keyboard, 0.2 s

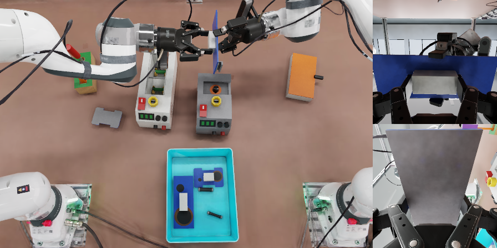R 75 726 527, -93 -8 -37, -9 100 1, 77. L 67 726 527, 100 9 -1, 1 0 100, 65. Camera 1054, -1 95 32, 100 1 0

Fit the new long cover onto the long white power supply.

R> s1 x40 L> a1 x41
